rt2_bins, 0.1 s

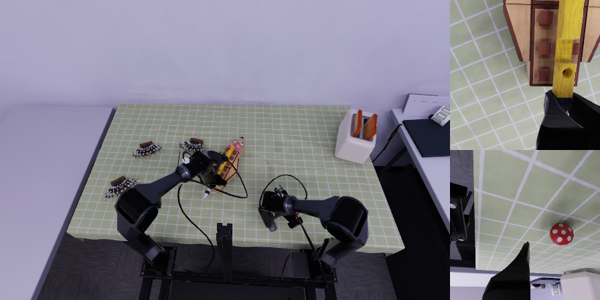R 181 -218 53, 21 -51 -83, 93 37 0, 90. L 274 106 105, 16 -8 -98, -41 -91 1, 18. Camera -195 18 1016, 57 4 -82, 3 -100 -2

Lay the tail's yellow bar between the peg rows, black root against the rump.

0 128 128 128 128 128 128 23 128 128 128 128 128 128 255
